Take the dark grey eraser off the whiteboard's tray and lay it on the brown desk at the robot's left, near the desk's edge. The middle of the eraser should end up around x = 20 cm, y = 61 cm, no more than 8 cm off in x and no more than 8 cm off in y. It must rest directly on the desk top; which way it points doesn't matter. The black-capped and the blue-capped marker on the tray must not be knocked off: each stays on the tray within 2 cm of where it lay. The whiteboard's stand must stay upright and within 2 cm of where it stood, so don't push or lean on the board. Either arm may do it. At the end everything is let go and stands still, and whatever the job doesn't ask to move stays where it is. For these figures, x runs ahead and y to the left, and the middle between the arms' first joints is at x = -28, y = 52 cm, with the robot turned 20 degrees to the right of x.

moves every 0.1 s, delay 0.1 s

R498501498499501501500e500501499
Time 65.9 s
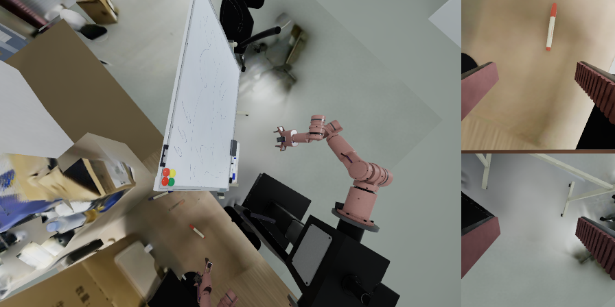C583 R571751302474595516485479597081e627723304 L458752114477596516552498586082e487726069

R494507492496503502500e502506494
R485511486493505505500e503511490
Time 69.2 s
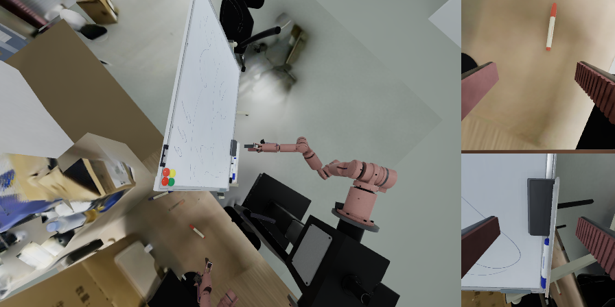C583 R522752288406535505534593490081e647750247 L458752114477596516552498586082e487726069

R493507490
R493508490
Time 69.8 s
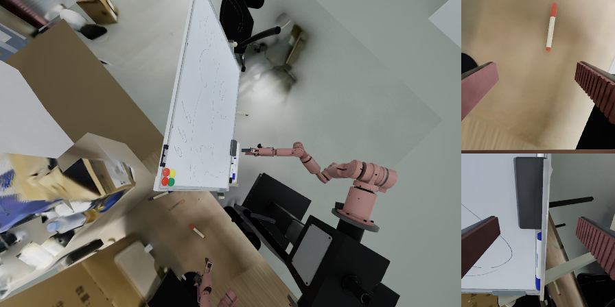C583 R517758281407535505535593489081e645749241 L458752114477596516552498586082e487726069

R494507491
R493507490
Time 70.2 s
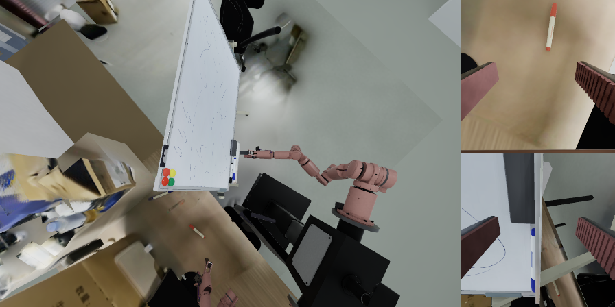C583 R515761277407537505536593489081e644749238 L458752114477596516552498586082e487726069

R493507490
R493507489
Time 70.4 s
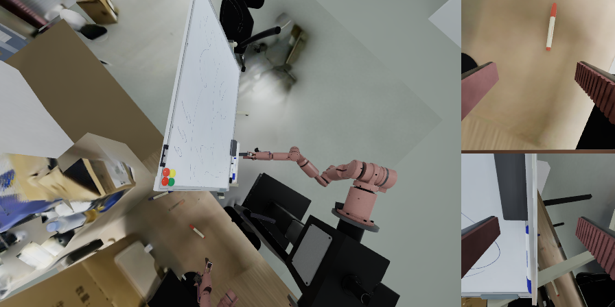C583 R514762276407537505536593488081e644748237 L458752114477596516552498586082e487726069

R493507490
R494507491
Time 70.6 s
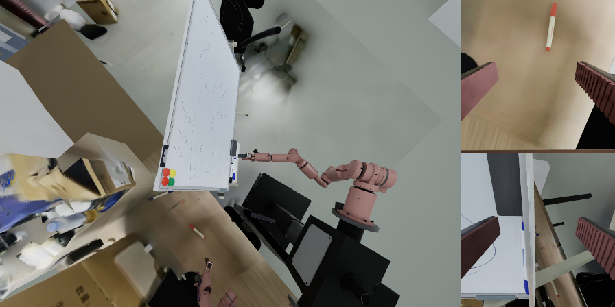C583 R512764273407537505536593488081e643748235 L458752114477596516552498586082e487726069

R492506492
R490506492
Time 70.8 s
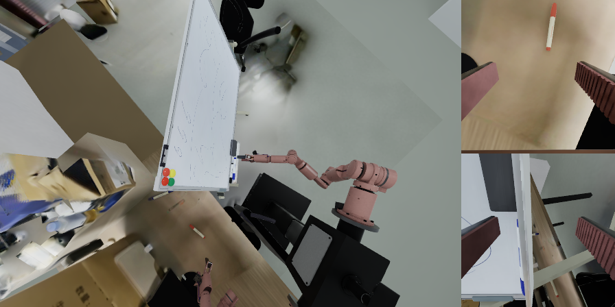C583 R511766272407537505536593488081e642748234 L458752114477596516552498586082e487726069

R492504494
R491504497
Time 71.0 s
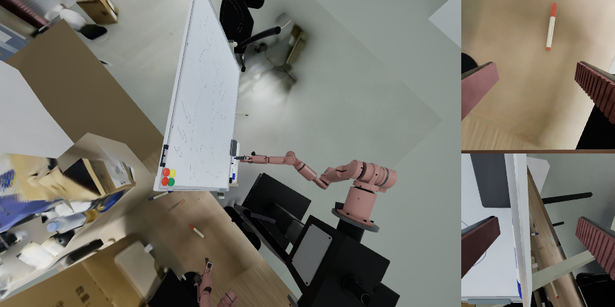C583 R509767271407537505536593488081e642747233 L458752114477596516552498586082e487726069

R488505499
R488505499
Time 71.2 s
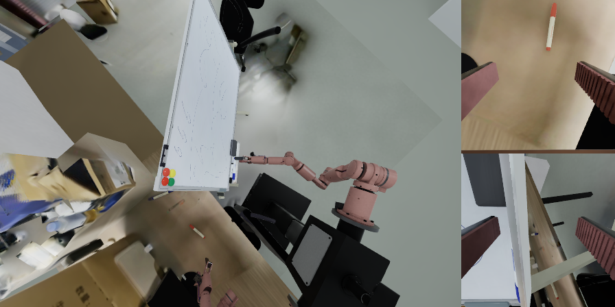C583 R506768270407537505536593488081e640747233 L458752114477596516552498586082e487726069

R491504504
R493504508
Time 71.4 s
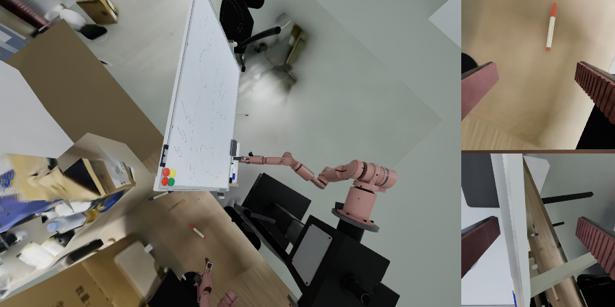C583 R504769270407537504536592487081e638747234 L458752114477596516552498586082e487726069

R497502511
R500501513
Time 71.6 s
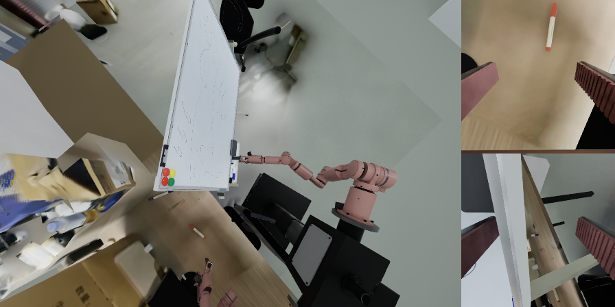C583 R503769272407536505536593487081e637747236 L458752114477596516552498586082e487726069

R501501515
R501501514
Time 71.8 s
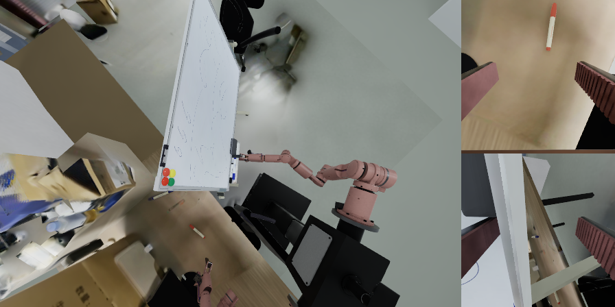C583 R504769276407536505536593487081e637748238 L458752114477596516552498586082e487726069

R502502514
R502502514
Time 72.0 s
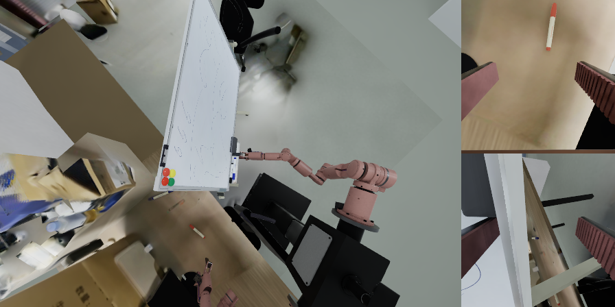C583 R504770278407536505536593487081e637748241 L458752114477596516552498586082e487726069

R500495508
R497488502
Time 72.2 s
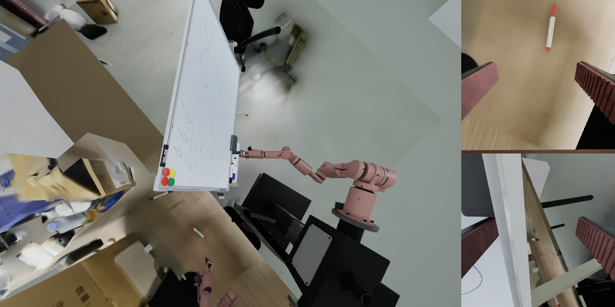C583 R504770280407537504536592487081e636748242 L458752114477596516552498586082e487726069

R498491500
R498491501
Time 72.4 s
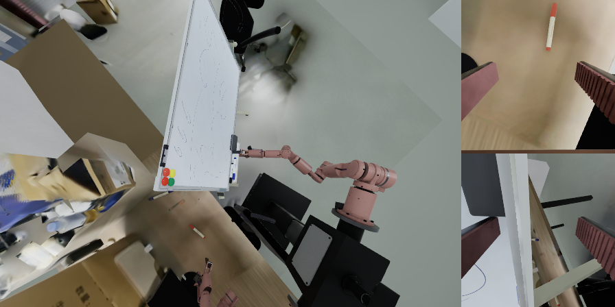C583 R504768281407537505536592488081e635748242 L458752114477596516552498586082e487726069

R498488501
R498489502
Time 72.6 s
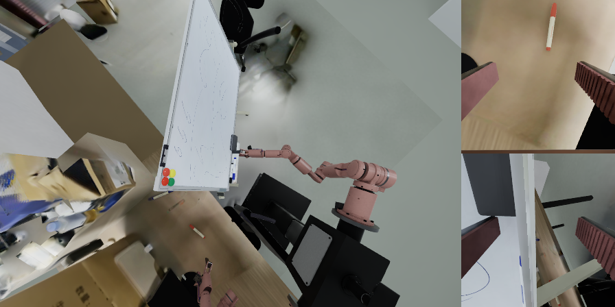C583 R503766281407537505536592488081e635748243 L458752114477596516552498586082e487726069

R499493507
R501495511
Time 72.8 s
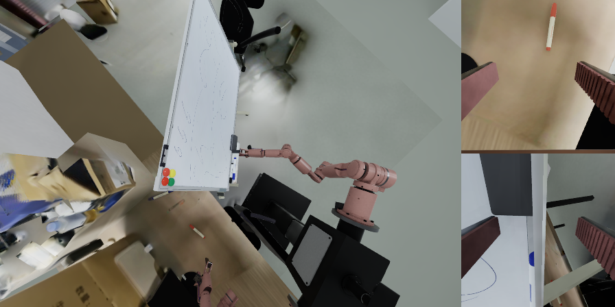C583 R503764282407537504536592487081e634748243 L458752114477596516552498586082e487726069

R501498512498498501500
R502501513497495501500
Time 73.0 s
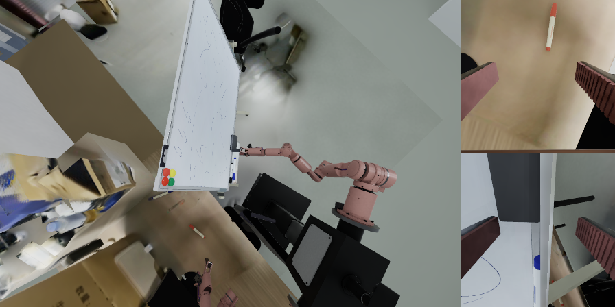C583 R503763283407536504535593487081e633748245 L458752114477596516552498586082e487726069

R502502515498494500500
R502501515498494500500
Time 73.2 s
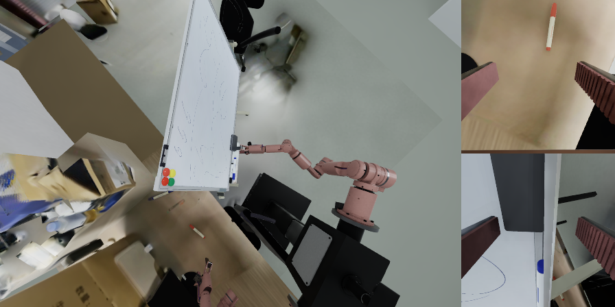C583 R504763287407536498536592487081e633748252 L458752114477596516552498586082e487726069

R502501513498495500500
R501502513499495501500
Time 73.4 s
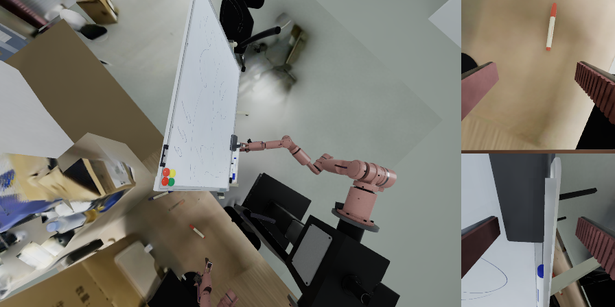C583 R504763289407536493536592486081e633748258 L458752114477596516552498586082e487726069

R501502514498495501500
R502502514497495500500
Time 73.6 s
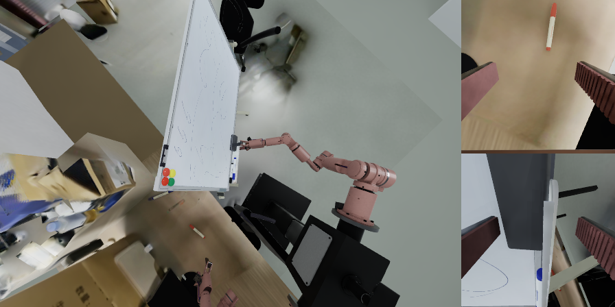C583 R504764291407535490536592487081e633747261 L458752114477596516552498586082e487726069

R502501513498494500500
R501501512499495500500
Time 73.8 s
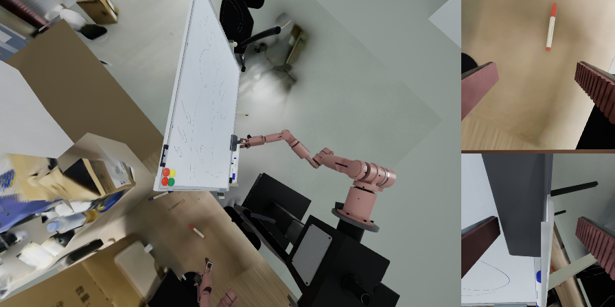C583 R505764295408534484537592487081e631746267 L458752114477596516552498586082e487726069

R501500508
R501500507499497501500
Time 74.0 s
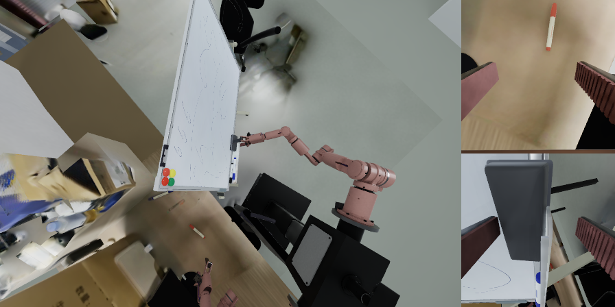C583 R505764297408534482537592487081e630745270 L458752114477596516552498586082e487726069

R501501508498496501500
R501501509498497500500
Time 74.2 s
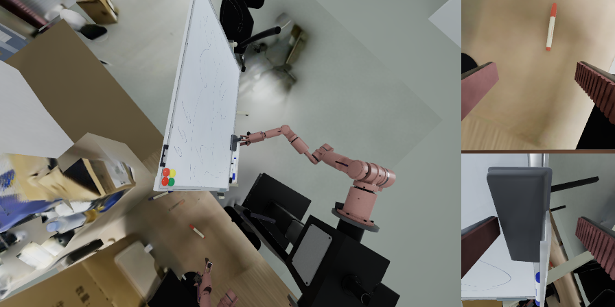C583 R505765298408533479537592487081e629744272 L458752114477596516552498586082e487726069

R501501508499497500500
R500500507499497500500
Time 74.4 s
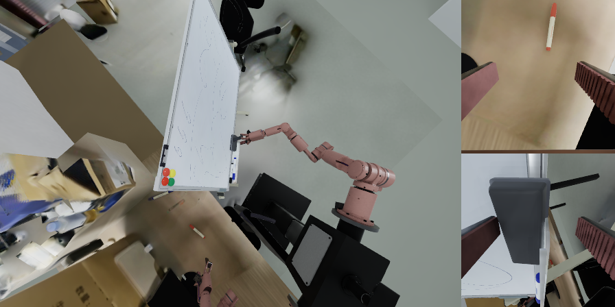C583 R505765299409533477537592487081e628743274 L458752114477596516552498586082e487726069

R500500506
R501500506499498500500
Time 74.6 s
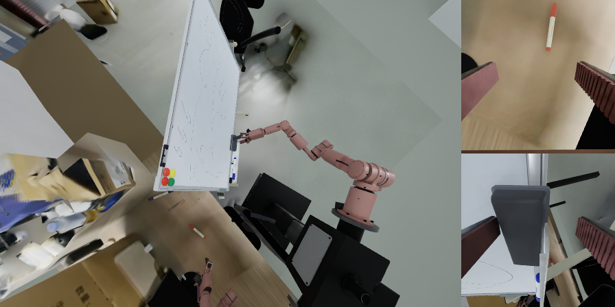C583 R505765301409533475537592487081e627741277 L458752114477596516552498586082e487726069

R501501505
R500500505500498500500
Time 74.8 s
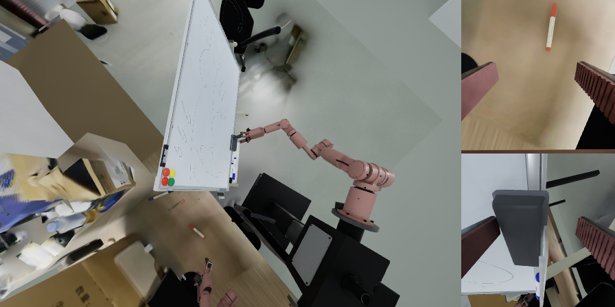C583 R506765302409533473537592487081e627741278 L458752114477596516552498586082e487726069

R500501504499498500500
R500500504499498501500
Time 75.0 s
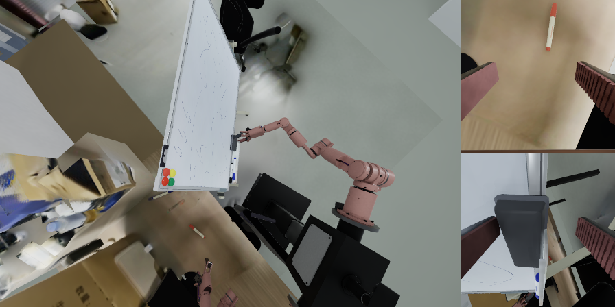C583 R506765303410533472537592487081e625739280 L458752114477596516552498586082e487726069

R500500502
R500496506
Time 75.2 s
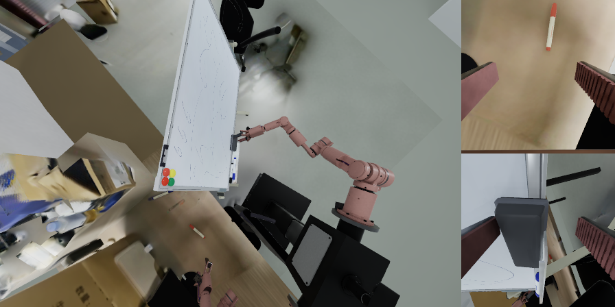C583 R506765303410532470537592487081e625739281 L458752114477596516552498586082e487726069

R500493510
R500495507
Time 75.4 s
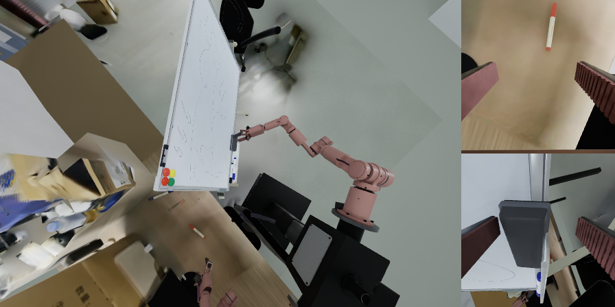C583 R506764305410532470537592487081e624738282 L458752114477596516552498586082e487726069

R500499502
hold
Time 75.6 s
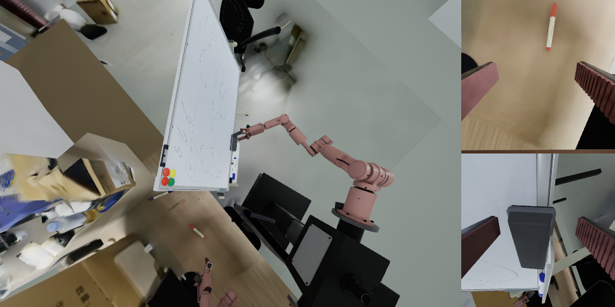C583 R506764306410532470537592487081e624737283 L458752114477596516552498586082e487726069

hold
hold
R498496502500500500484
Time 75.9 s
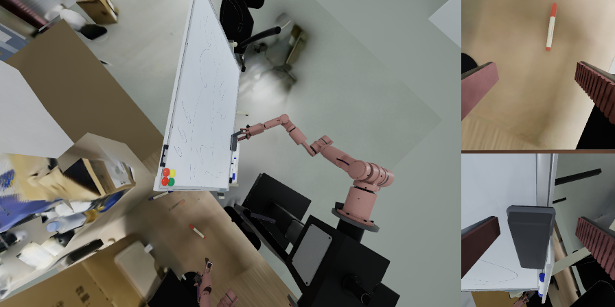C583 R506764306410532470537592487081e624737283 L458752114477596516552498586082e487726069

R496493504500500500484
R498495503500500500460
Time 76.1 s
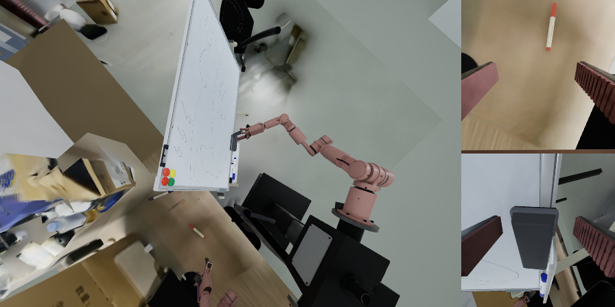C583 R505762307410532470537592487072e624737283 L458752114477596516552498586082e487726069

R500498501500500500466
R500500500500500500477
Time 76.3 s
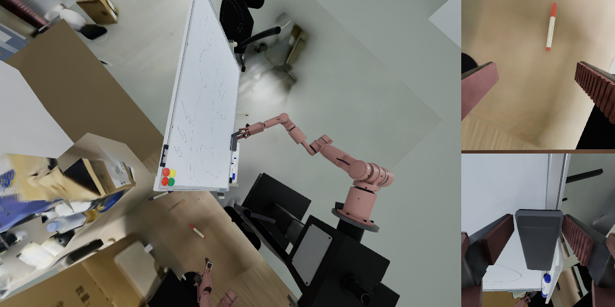C583 R505761307410531470537592487046e623737284 L458752114477596516552498586082e487726069

R500500500500500500487
R500500500500500500487
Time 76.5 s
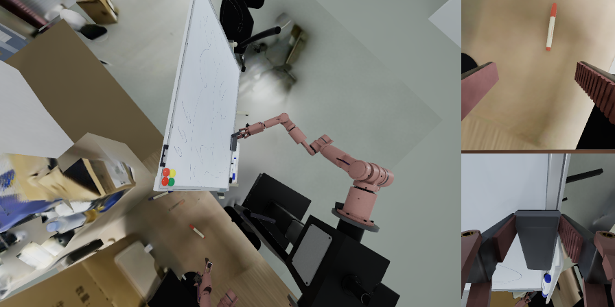C583 R505761307410532470537592487046e623736284 L458752114477596516552498586082e487726069

R500500500501500500487
R501494501
R502489502
R502487502
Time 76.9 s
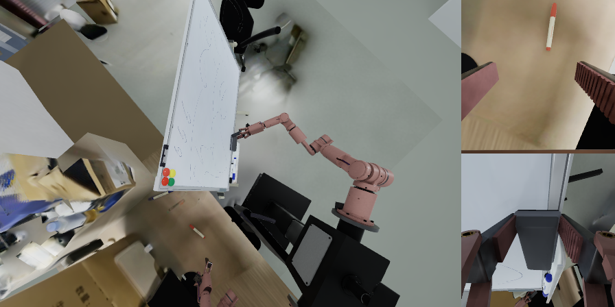C583 R505759307410532470536592487046e623736285 L458752114477596516552498586082e487726069

R502487502
R505488501
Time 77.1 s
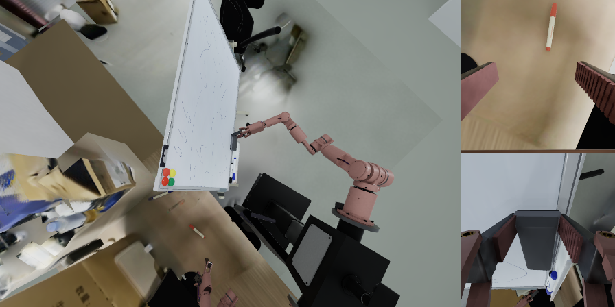C583 R505756308410531470536592487046e624736285 L458752114477596516552498586082e487726069

R508489499
R510490499
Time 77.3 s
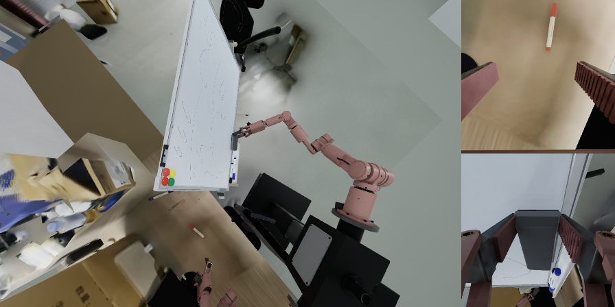C583 R507754308410532470537592487046e625737286 L458752114477596516552498586082e487726069

R510491499
R510491499
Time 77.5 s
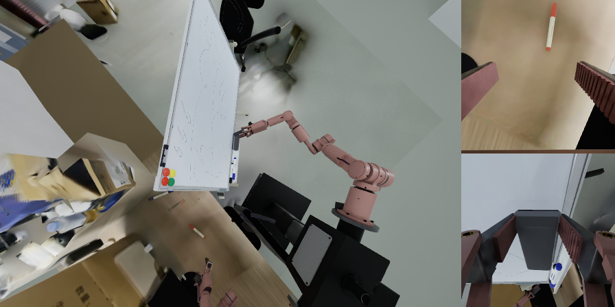C583 R509752307410532470537592487046e627737286 L458752114477596516552498586082e487726069

R510490499
R509490499
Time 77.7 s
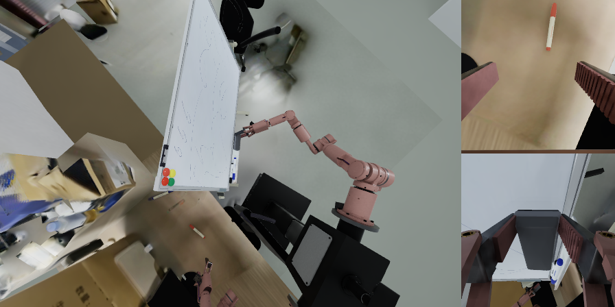C583 R511750307410532470537592487046e629737286 L458752114477596516552498586082e487726069

R507493499
R507493499
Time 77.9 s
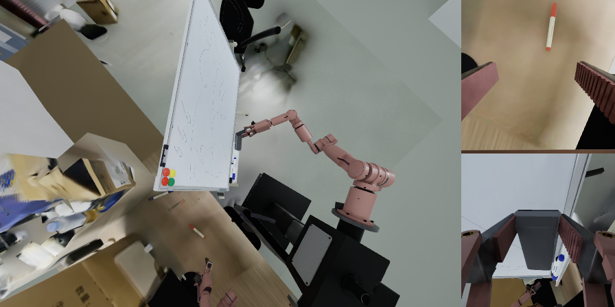C583 R513748307410532470537592487046e630738286 L458752114477596516552498586082e487726069

R509491499
R510490499
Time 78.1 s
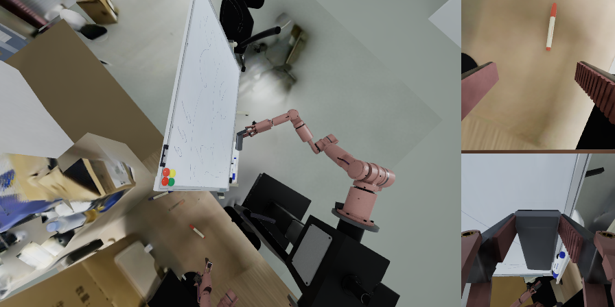C583 R514746307410532470537592487046e631738287 L458752114477596516552498586082e487726069

R509490499
R509490498
